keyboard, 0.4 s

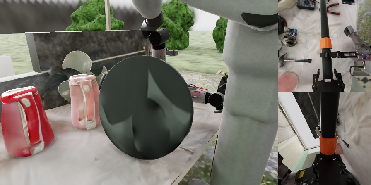R 130 320 857, -82 6 56, -10 96 -25, 44. L 99 296 794, 7 99 11, 82 0 -57, 64. Camera 473, 0 35 94, 100 1 0

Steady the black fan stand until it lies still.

R> a1 r2 x2 L> d1 s1 x17
